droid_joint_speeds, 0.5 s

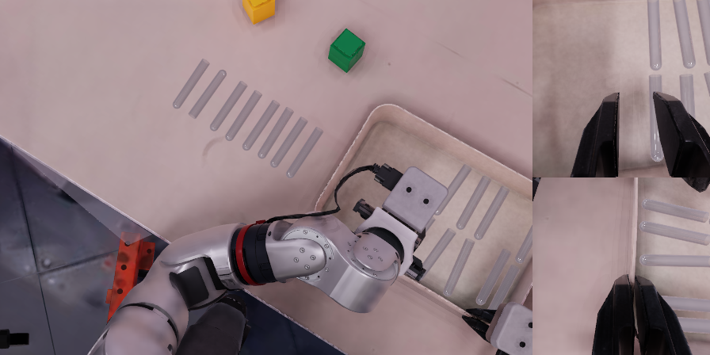R joints -25 -64 24 -2 25 0 70, 246 -128 43, 5 76 -65, 99 4 13, 4. L joints -45 14 -36 -12 -97 45 87, 310 -12 45, 63 -14 -76, -12 -99 8, 24. Camera 70 41 922, 22 13 -97, 49 -87 0

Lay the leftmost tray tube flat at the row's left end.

[0.00, 0.00, 0.00, 0.00, 0.00, 0.00, 0.00, 1.00, -0.02, -0.08, -0.05, 0.07, 0.05, -0.03, 0.00, 0.70]
